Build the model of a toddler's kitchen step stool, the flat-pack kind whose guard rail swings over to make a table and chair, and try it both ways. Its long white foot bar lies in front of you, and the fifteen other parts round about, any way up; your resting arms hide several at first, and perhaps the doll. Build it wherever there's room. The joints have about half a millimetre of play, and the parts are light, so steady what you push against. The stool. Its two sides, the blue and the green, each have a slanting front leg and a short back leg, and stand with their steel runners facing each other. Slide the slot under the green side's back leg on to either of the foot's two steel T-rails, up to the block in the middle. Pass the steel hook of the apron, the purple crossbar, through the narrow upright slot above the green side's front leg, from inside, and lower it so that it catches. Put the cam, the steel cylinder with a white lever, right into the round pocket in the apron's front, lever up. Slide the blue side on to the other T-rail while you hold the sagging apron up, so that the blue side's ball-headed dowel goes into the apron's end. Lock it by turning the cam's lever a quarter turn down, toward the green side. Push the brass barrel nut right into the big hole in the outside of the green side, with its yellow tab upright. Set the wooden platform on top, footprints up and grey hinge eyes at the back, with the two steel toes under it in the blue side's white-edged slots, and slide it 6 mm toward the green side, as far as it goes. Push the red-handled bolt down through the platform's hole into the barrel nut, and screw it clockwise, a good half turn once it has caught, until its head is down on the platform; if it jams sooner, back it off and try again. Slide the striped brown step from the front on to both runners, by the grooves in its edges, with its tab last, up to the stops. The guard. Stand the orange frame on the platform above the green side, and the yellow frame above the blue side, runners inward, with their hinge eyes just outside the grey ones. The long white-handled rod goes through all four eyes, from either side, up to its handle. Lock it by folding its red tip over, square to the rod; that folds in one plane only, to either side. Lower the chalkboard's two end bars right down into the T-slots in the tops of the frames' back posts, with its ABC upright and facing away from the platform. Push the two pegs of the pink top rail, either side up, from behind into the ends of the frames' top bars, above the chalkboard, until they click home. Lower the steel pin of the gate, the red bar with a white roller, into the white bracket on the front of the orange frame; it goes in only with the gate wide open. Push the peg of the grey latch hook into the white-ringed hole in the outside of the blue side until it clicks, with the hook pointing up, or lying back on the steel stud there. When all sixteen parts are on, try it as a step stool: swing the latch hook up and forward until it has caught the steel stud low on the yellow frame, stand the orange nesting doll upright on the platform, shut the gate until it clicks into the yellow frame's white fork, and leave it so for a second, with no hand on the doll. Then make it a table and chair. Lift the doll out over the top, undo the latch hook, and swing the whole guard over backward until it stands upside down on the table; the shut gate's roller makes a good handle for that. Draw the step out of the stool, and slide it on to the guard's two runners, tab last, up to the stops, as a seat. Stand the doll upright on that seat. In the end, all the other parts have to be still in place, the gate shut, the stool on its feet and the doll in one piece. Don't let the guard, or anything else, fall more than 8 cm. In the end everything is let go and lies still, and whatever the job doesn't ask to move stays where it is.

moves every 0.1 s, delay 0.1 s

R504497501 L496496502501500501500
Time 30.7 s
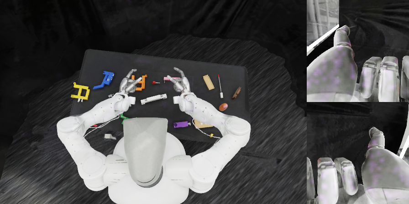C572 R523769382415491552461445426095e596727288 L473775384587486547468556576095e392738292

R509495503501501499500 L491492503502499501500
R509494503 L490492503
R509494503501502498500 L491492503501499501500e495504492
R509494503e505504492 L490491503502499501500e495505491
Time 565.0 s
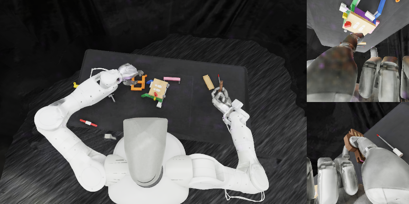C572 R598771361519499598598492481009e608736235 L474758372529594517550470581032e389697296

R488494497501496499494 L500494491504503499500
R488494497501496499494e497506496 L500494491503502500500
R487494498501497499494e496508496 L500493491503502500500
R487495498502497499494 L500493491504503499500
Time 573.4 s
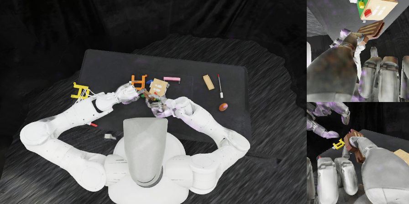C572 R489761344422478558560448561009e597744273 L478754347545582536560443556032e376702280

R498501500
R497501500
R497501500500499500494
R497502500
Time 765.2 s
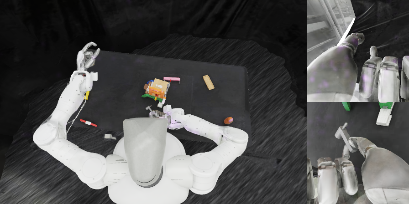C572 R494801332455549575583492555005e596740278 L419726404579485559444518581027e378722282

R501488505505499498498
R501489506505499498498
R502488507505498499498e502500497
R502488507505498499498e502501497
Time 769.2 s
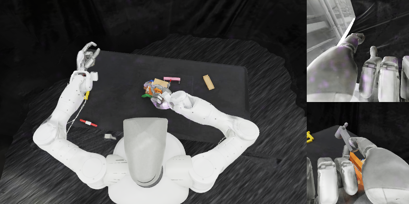C572 R496753358431495572546420538005e599722286 L419726404579485559444518581028e378722282

R499489506510495495498
R499489506511494495498
R498488506511494494498
R499491505508495495498
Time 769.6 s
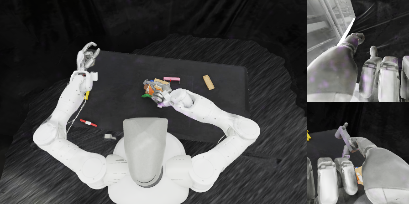C572 R495749360425490566538412530005e599719287 L419726404579485559444518581028e378722282

R499492505510494494498e499487505
R498491507513493492498e498484506
R498490507514492492498
R498492506514491492498
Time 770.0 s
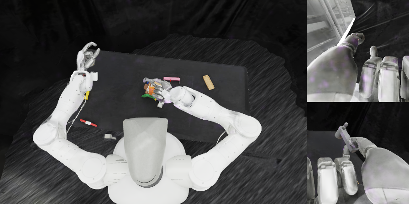C572 R494745363418488556526405517005e599714289 L419726404579485559444518581028e378722282

R499494506514492491498
R499496506513492490498
R499498505513492490498
R499499505513492490498
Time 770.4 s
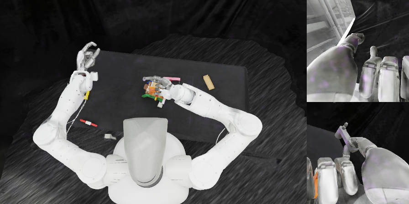C572 R494742365410491543510401499005e598710291 L419726404579485559444518581028e378722282

R499501505513492490498
R500503506513492490498
R501505506512492489498
R501506506512492489498
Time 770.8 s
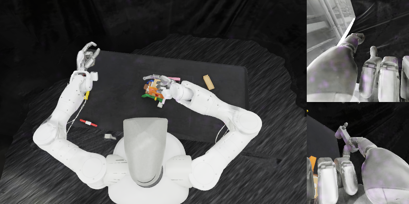C572 R494743368405498531495402481005e596707293 L419726404579485559444518581028e378722282

R502508506512493489498
R502510506512493488498
R502511506512493488498
R503512506511493488498
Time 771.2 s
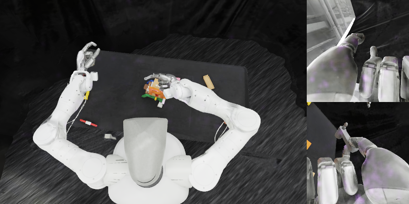C572 R495746370403511521482409462005e594703295 L419726404579485559444518581028e378722282

R502508504507496493498
R502507504506497494498
R503510506508495491498
R503509505507496492498
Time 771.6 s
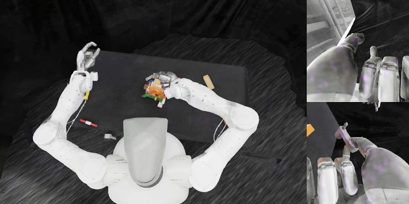C572 R496750373404522516473418450005e592702296 L419726404579485559444518581028e378722282

R503510505507497493498
R504512506508496492498
R504512506508496491498
R504511506507496492498
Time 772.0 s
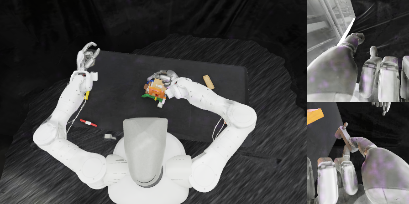C572 R497755375406532513467427440005e590701298 L419726404579485559444518581028e378722282

R504511507507496492498
R505512507507497492498
R503508504505498494498
R503508504505498494498
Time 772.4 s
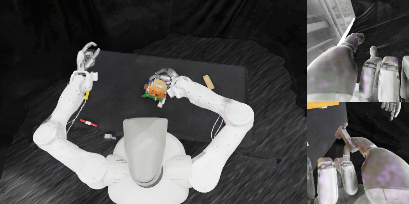C572 R499760377410542512462438431005e588700300 L419726404579485559444518581028e378722282

R504511506506497493498
R505512507506497493498
R504509506505498494498
R504510505505498494498
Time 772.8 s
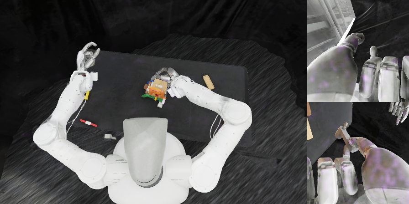C572 R501764380414549512459447425005e586700301 L419726404579485559444518581028e378722282

R504511506506498493498
R504512507506498493498
R504511506506498493498
R505512506506498493498
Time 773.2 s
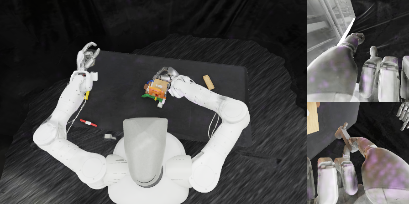C572 R503768382419557514457458420005e583700303 L419726404579485559444518581028e378722282

R505512507506498494498
R505512506505498494498
R505512506505498493498
R503508504504498495498
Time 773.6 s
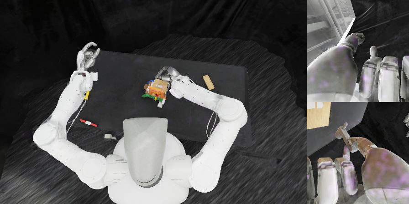C572 R505773385424563516456469416005e581701305 L419726404579485559444518581028e378722282

R503509504503499496498
R504512505504499495498
R504513505505498495498
R504512505505498495498
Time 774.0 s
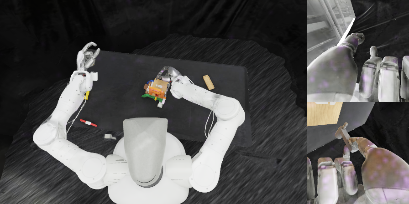C572 R506777387429568519456477413005e579701306 L419726404579485559444518581028e378722282

R504512505504499495498
R503508504502500496498
R502508503502499497498
R502509503503499497498
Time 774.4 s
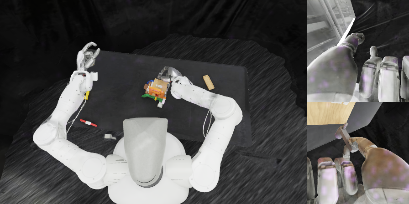C572 R508781389433571521456484412005e576703307 L419726404579485559444518581028e378722282

R502509502503499497498
R502507503502500497498
R503507503502500497498
R503509502
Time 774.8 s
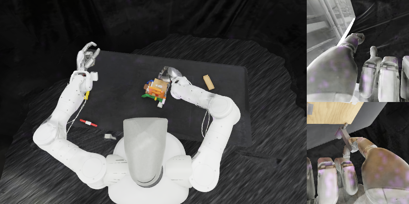C572 R508784390436573523456490411005e574704308 L419726404579485559444518581028e378722282

R503510500500500498498
R503510499500500497498
R503510499500499497498
R502509498
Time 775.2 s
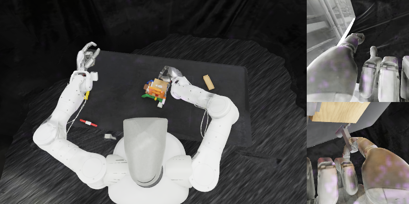C572 R509787391438575524456493410005e573705309 L419726404579485559444518581028e378722282

R501504501501500499498
R501504501
R501503501501500499498
R501504501
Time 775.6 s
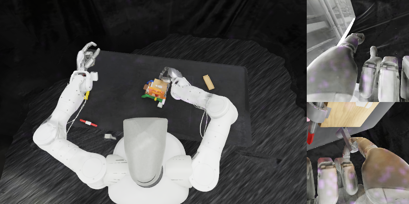C572 R510788391439575525456494410005e572706309 L419726404579485559444518581028e378722282

R501504501501499499498
R501504501501499498498
R501504501
R501504501501500499498
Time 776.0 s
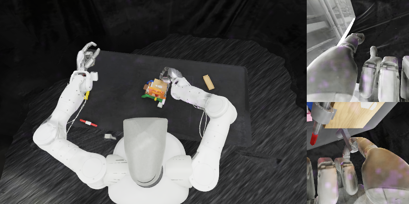C572 R510790392440576525457496410005e572707309 L419726404579485559444518581028e378722282

R501504501
R501504501501500499498
R501503501
hold
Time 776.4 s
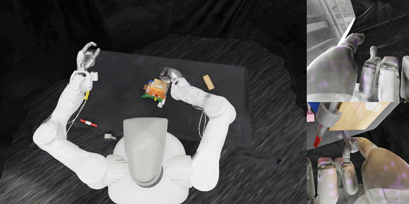C572 R510791392441577526457498410005e571708310 L419726404579485559444518581028e378722282

hold
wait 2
L502500498498500498500
L505501496497500496500
L507502494495499493500
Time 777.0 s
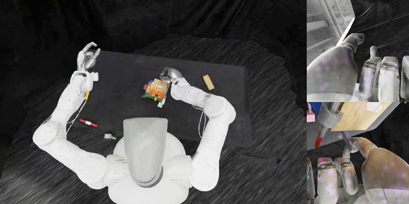C572 R510791392441577526457498410005e571708310 L420726404579484559444521580028e377722281

L509503492493498490500
L508503493494499491500
L508505494494499492500
L509506493494498491500
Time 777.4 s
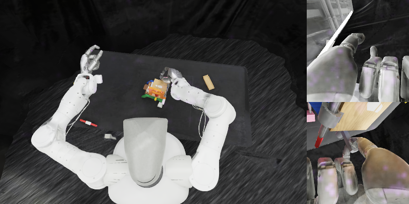C572 R510791392441577526457498410005e571708310 L424727401576480562446535577028e376723279

L510506492493499491500
L506504495496499495500
L505504496496499494500
L508506494494499492500
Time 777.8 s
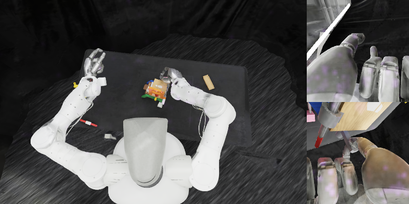C572 R510791392441577526457498410005e571708310 L427729398572477565449547572028e376723278

L509507493494499491500
L506505495496499494500
L506506495496499494500
L508507493494499492500
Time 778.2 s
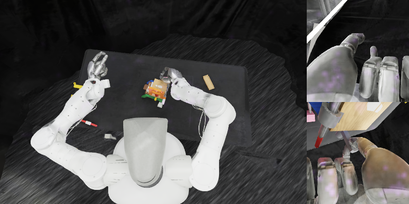C572 R510791392441577526457498410005e571708310 L430732396569475568454558568028e375724277

L509508493494499492500
L506505495496499494500
L507506495495499494500
L508507494494499492500
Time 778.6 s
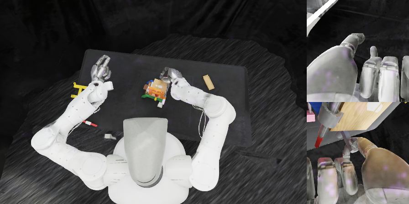C572 R510791392441577526457498410005e571708310 L433735393565474571460568562028e375725277

L509508493494499491500
L507506494496499493500
L507507495496499494505
L508508494495499493505
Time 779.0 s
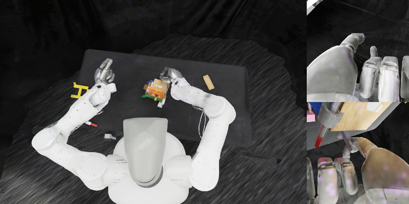C572 R510791392441577526457498410005e571708310 L437738390561473574467577555028e375726276

L509508493494499492500
L507507495495499493500
L507507495495499493500
L508509494495499493500
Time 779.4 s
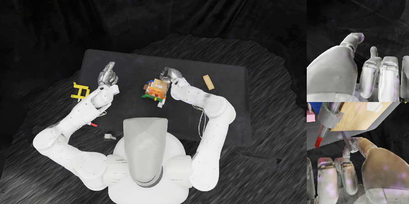C572 R510791392441577526457498410005e571708310 L440742388557473578475584548031e376728276

L509509493495499492500
L508508494495499493500e503511499
L508508495495499494500e503511499
L508511494494499493500
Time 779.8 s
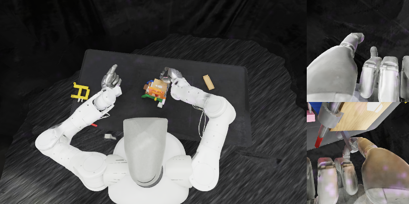C572 R510791392441577526457498410005e571708310 L443745385553473581483590541031e377731276

L508509494495498492500
L508508494495499493500
L508509494495499493500
L508510494495499493500
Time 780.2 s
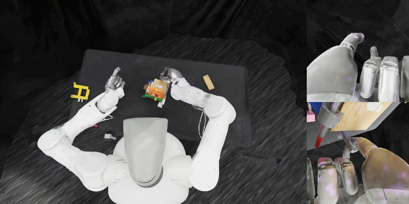C572 R510791392441577526457498410005e571708310 L447749383548475584493594533031e378734276

L509510494495499492500
L508509494495499492500
L508509494495499493505
L507509494495499493505e505513497
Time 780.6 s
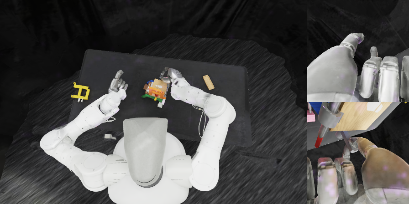C572 R510791392441577526457498410005e571708310 L450754380544476587503597525032e379737276

L508510494495499493500e505514496
L509512494494499493500
L505506497497499496500
L504506497497499496500
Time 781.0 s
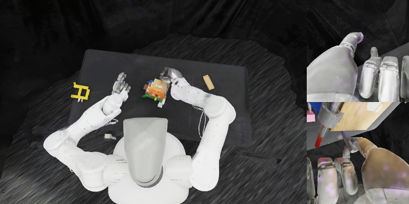C572 R510791392441577526457498410005e571708310 L453758377541479589511598518035e381741275

L506509495496499493500
L508510494496499492500
L508510494495499493500
L505506496497500496500
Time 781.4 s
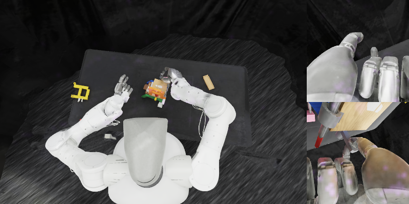C572 R510791392441577526457498410005e571708310 L456761375538481591520597512035e382744274

L505506497497500496500
L506509495496499494500e506512496
L507510495495499493500e507514495
L508512494495499493500
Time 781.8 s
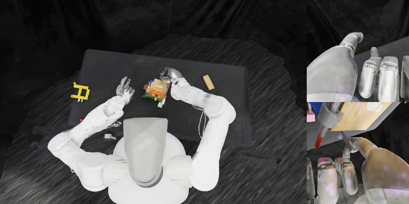C572 R510791392441577526457498410005e571708310 L458765373535484592528596506035e384747273

L506508496497499495500
L505507496497499495500
L506509495496499494500
L507511495495499493500
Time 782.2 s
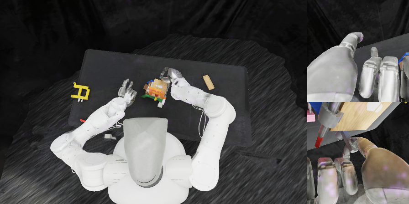C572 R510791392441577526457498410005e571708310 L461769371533487593536593501035e385750272

L507511495495499493500
L505508496497499495500
L505508496497499495500
L506510496496499494500
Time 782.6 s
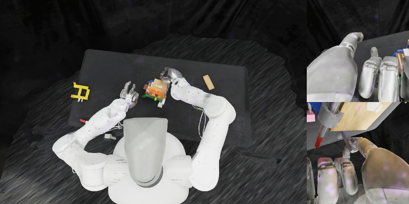C572 R510791392441577526457498410005e571708310 L463773369531490595544590495035e387752271

L507511495495499494500
L507511495495499493500e507510495
L505509496496499494500e506510494
L506510495496500495500
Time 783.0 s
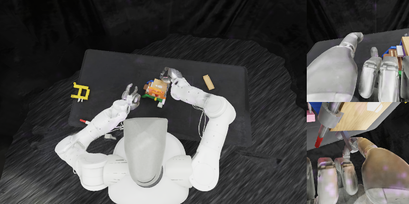C572 R510791392441577526457498410005e571708310 L466777367529494596552585490035e389755270

L507510495496499494500
L507511495496499494500
L507511495496499494500
L506510496496499494500
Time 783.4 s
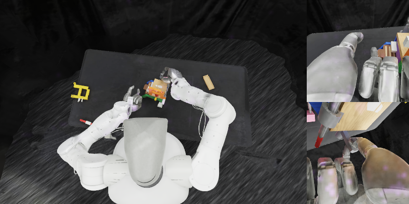C572 R510791392441577526457498410005e571708310 L469782365527498596559580485035e390758268

L506510496496499494500
L506511496496499494500
L507511495496499494500
L507511495496499494500
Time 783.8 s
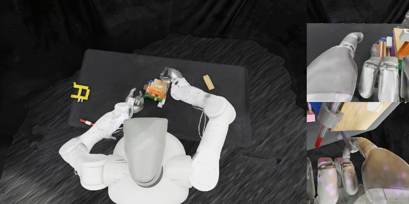C572 R510791392441577526457498410005e571708310 L471787363526501597565573481035e392760267

L506511496496500494500
L506511496496500494500
L506511495496499494500e507508493
L506511495496499494500e507508493
